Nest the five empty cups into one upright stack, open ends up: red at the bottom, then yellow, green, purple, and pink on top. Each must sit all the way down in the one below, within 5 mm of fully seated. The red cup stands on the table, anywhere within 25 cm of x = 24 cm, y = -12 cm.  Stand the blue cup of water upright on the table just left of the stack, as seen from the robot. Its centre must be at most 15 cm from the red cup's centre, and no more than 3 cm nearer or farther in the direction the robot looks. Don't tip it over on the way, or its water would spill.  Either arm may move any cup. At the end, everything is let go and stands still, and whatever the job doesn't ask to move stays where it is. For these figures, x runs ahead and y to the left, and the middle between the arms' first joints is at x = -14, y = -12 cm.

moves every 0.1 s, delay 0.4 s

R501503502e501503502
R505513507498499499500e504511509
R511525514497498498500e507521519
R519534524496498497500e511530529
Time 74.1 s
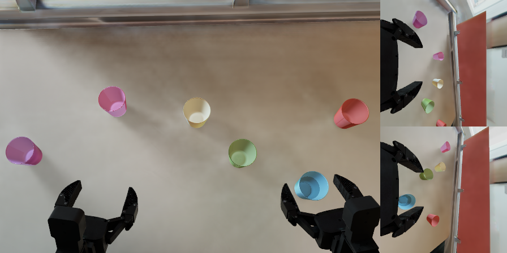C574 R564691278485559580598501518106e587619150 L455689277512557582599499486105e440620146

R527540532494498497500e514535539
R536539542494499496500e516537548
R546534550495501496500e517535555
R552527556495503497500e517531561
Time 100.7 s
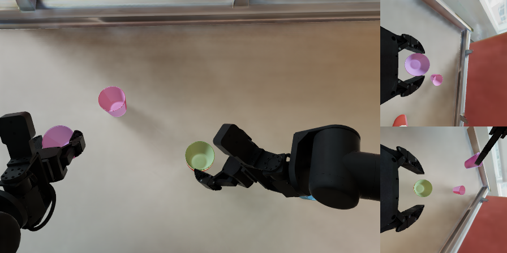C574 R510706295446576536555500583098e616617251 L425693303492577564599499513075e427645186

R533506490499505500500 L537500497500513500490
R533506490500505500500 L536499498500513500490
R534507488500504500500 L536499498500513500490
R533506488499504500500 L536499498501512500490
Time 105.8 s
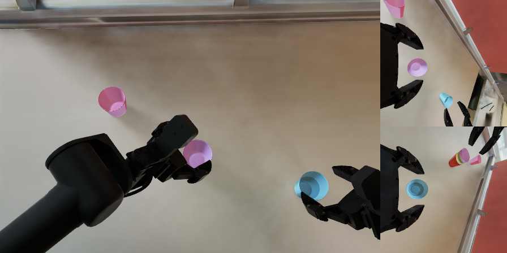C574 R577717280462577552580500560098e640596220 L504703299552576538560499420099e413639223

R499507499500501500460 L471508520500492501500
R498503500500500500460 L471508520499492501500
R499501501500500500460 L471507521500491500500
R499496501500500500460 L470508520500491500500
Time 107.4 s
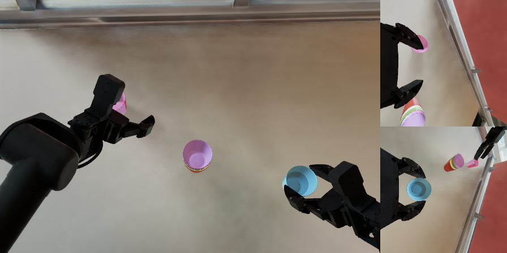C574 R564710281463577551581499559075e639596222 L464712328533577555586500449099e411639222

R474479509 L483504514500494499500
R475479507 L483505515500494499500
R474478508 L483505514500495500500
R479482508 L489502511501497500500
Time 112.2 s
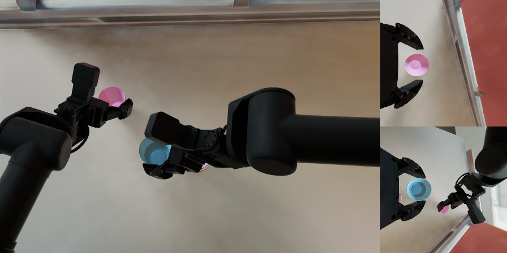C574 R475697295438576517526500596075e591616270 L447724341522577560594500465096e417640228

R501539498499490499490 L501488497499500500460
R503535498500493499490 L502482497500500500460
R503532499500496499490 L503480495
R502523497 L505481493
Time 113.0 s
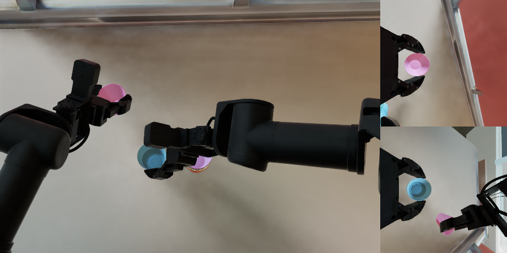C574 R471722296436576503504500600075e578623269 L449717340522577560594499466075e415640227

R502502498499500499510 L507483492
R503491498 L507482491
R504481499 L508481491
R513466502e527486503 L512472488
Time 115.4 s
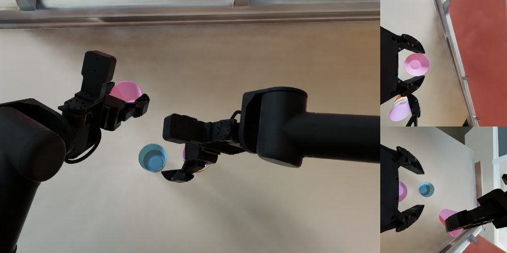C574 R484706295436577505508500600098e596615269 L465690328525577559593499462075e417642222

R529499484499509501500 L528500478500510500490e492495502
R529500484499509501500 L528500479500510500490e491494503
R530501484500509500500 L525500481501509501490
R529501483500509500500 L528499480501510500490
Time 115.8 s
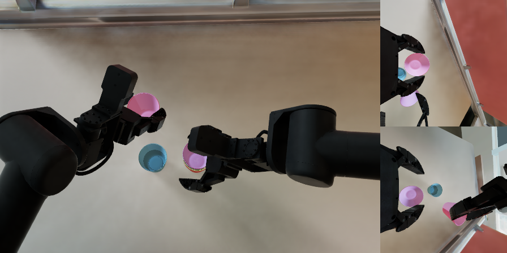C574 R497706290438577514521499598098e607614262 L476690320532577555587499450075e415642221

R529501482499509500500 L528499480501510500490
R529501483499509501500 L527498481501510500490
R530501484499510501500 L528498480500510500490
R527502485499508500500 L527501481500509500490
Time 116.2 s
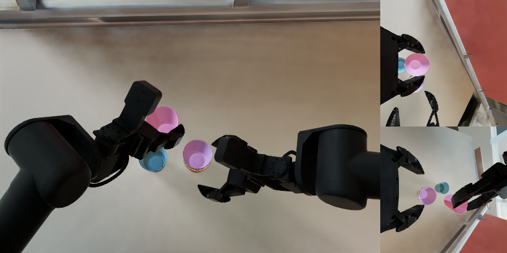C574 R509706286440576523535499594098e618612253 L488690311540577550579499439075e414640221

R521501486499506500500 L528504481501510500490
R514500490499505500500 L522514485501510500490e497495509
R510501492499503500500 L515524490500509500490
R503500495 L503533496500505501490
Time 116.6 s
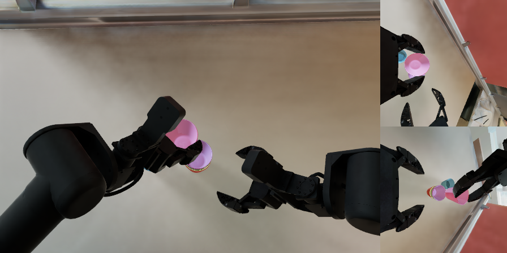C574 R522706282443576531547499588098e626609244 L499690303546577545570499429075e414640223

R501500497 L500534498
R499500498 L498533499
R499500498 L499530497
R499500498 L500521498
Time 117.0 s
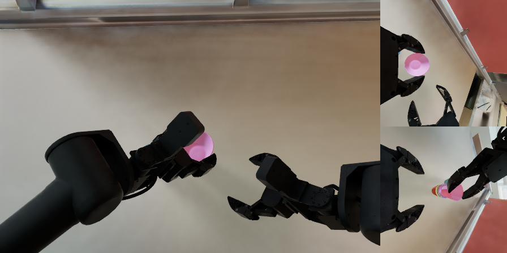C574 R528706279445577534552500585098e630607239 L508697298552576539561499421075e413639225

R499500498 L500514498
L500507499500500500524
L500504499499500501524
L499503499499500501522
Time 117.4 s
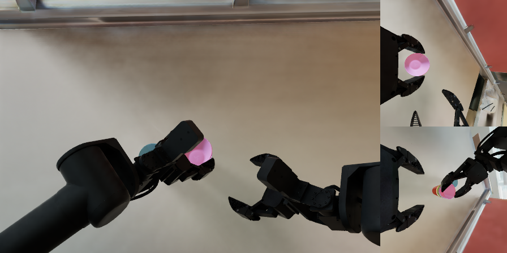C574 R528706279445577534553500585098e630607239 L507708298552576539560500420075e413639224

L500499501500500500510
L498485500
L496472499
L490466496
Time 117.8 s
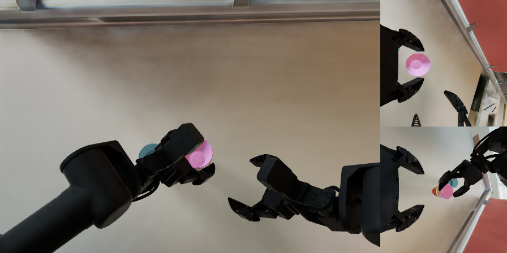C574 R528706278445577533552500585098e630607239 L507711298551577538560499420092e414640224

L487470494
L487476493
L490481494
L493487496e496499493
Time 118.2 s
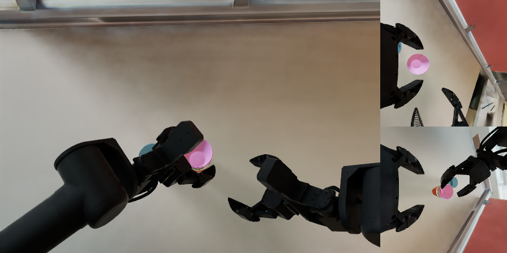C574 R528706278445577533552500585098e630607239 L506704297552577538560499420098e412639224

L494490496e498500493
L495490496
L495491496
L495494498
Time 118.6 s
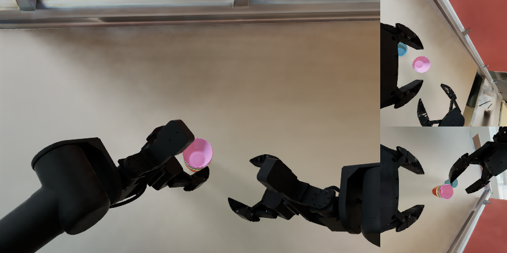C574 R528706278445577533552500585098e630607239 L502695294552577538560500420098e408636222

L496495497
L495494498
L495494498
L496495498
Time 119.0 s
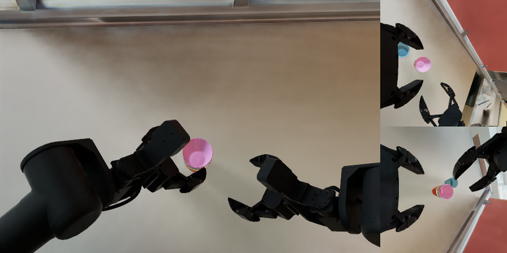C574 R528706278445577533552500585098e630607239 L501691293552576538560499420098e407636220

L498498498
L498501499
L498501499
hold
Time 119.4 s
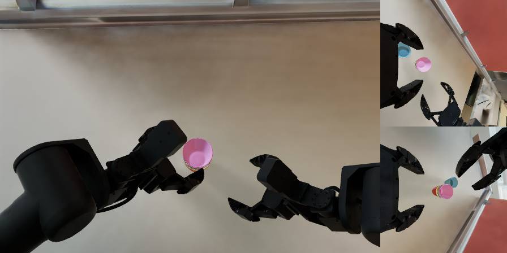C574 R528706278445577533552500585098e630607239 L499688292552576538560499420098e406635220

hold
hold
hold
hold
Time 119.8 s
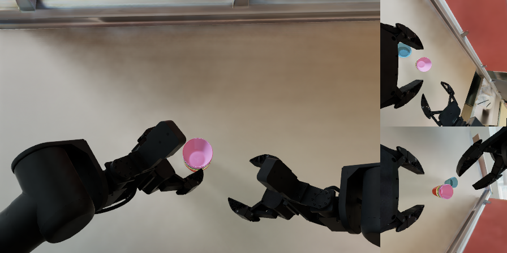C574 R528706278445577533552500585098e630607239 L499688292552577538560500420098e405635219

hold
hold
hold
hold
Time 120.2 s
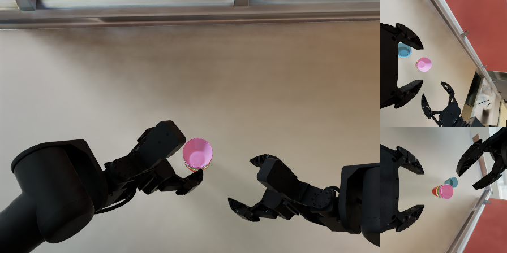C574 R528706278445577533552500585098e630607239 L499688292551577538560500420098e405635219

hold
hold
hold
hold
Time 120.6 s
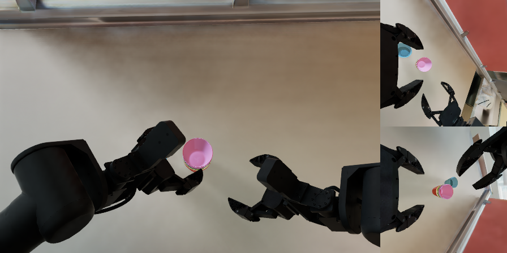C574 R528706278445577533552500585098e630607239 L499688291551577538560500420098e405635219

hold
hold
hold
hold
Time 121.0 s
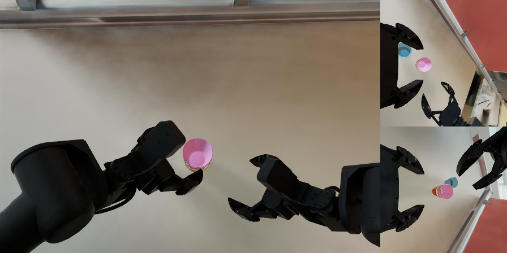C574 R528706278445577533552500585098e630607239 L499688291551577538560500420098e405635219

done
